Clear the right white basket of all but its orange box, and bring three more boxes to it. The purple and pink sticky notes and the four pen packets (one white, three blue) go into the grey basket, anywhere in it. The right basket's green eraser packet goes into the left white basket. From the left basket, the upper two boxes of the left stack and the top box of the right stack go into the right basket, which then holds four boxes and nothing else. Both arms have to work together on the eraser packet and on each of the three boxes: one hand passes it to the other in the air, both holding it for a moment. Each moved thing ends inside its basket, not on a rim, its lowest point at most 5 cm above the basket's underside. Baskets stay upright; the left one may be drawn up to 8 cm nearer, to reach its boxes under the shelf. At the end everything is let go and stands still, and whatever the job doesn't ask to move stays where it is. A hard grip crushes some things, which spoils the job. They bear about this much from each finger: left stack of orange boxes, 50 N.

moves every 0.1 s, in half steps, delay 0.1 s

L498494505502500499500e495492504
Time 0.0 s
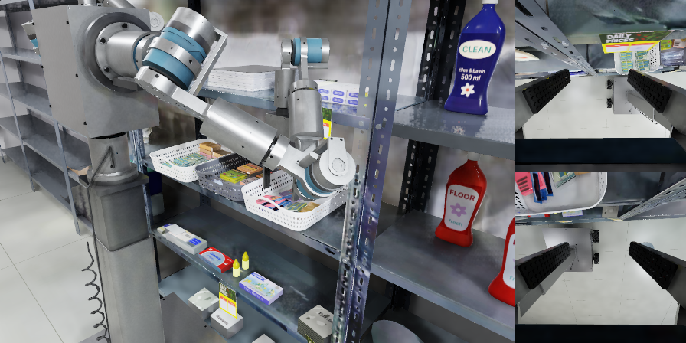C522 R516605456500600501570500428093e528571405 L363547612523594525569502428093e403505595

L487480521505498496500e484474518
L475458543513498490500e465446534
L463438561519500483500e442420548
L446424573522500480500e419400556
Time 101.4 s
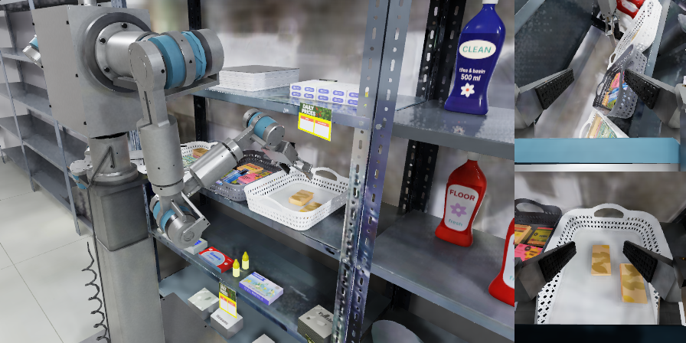C522 R538617526544567560580500441079e449598427 L444606540597496522513590458084e355583592

L562498585482472493500e531492491
L567494602477468492500e535490492
L565490618472462490500e540486492
L559488629468456485500e545486488
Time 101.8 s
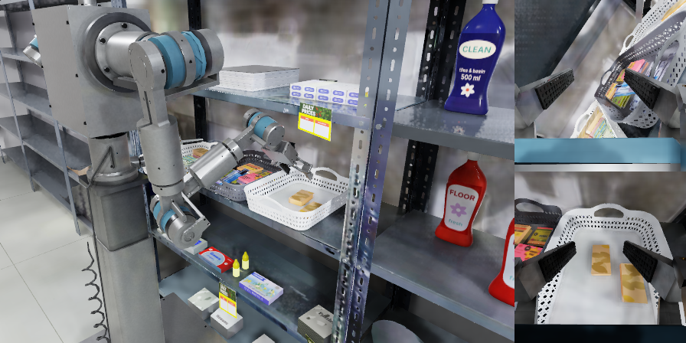C522 R538617526544567560580500441079e449598427 L457606559590496544528581448084e362582590

L550490635463452483500e546484485
L538492636459450480500e546482485
L521496632456446477500e545480483
L506502621453446476500e545480483
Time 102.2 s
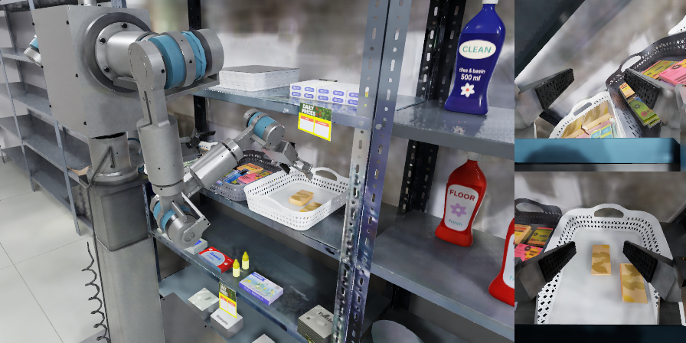C522 R538617526544567560580500441079e449598427 L466604588568503573558559444084e371578587

L492512603453446476500e543478484
L479522585453446476500e542480480
L471530564453446476500e540480481
L466536543457448479500e535480481
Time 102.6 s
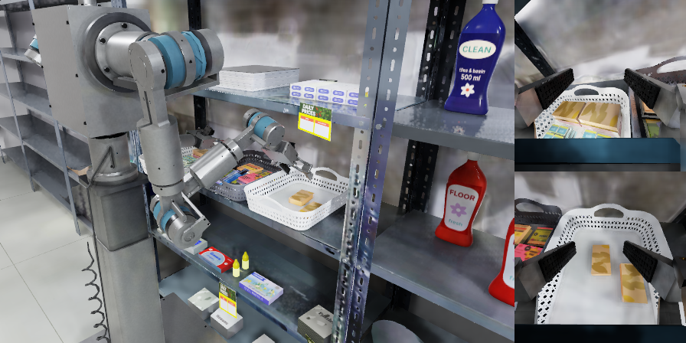C522 R538617526544567560580500441079e449598427 L464608609536523590587527459084e380574584

L465538519460454482500e532482482
L467538503463460483500e526484485
L471534493469464487500e522486486
L477528486475470491500e521488487
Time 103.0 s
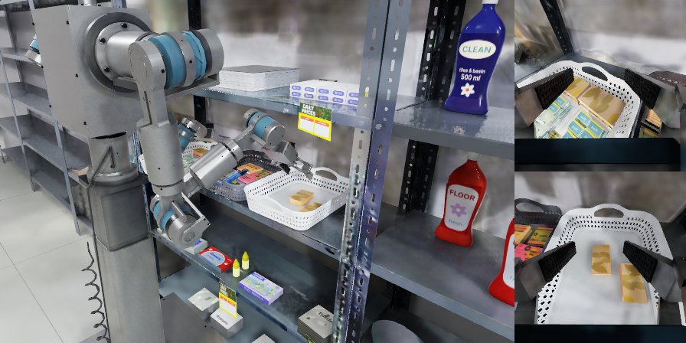C522 R538617526544567560580500441079e449598427 L456615613510546588599506485084e386570581

L482522484480480493500e513492490
L490512491488488497500e507496495
L497504497496494500500e503498497
hold
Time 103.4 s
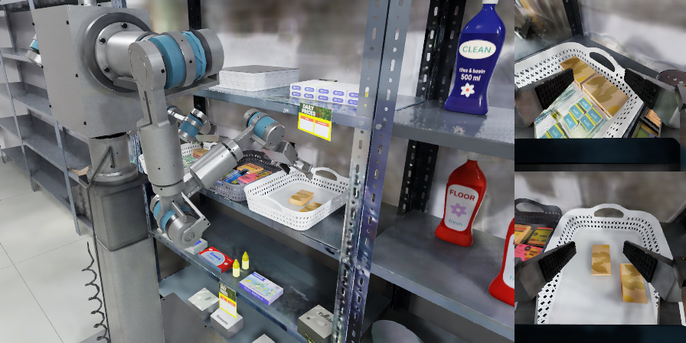C522 R538617526544567560580500441079e449598427 L453619611501556583600501498084e388569579

hold
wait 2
L503506501e503498497
L507520501498490501500e517490484
L510536502494480500500e534480466
